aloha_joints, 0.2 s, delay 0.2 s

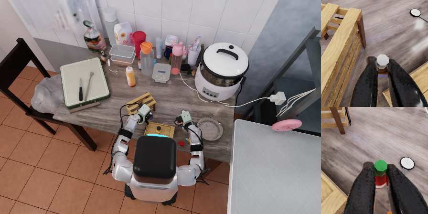R joints -29 -28 5 7 15 43 26, 401 -130 85, 77 43 -47, 48 -87 -1, 14. L joints -44 20 -16 24 -13 40 -32, 413 60 87, 61 -53 -59, -65 -76 1, 13. Camera -176 -20 1191, 51 1 -86, 6 -100 2
[-0.770, 0.348, -0.274, 0.415, -0.218, 0.704, -0.552, 0.17, -0.509, -0.490, 0.079, 0.121, 0.267, 0.755, 0.460, 0.18]

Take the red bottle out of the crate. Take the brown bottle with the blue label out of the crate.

[-0.751, 0.294, -0.282, 0.590, -0.183, 0.526, -0.520, 0.00, -0.503, -0.460, 0.084, 0.322, 0.223, 0.555, 0.461, 0.00]
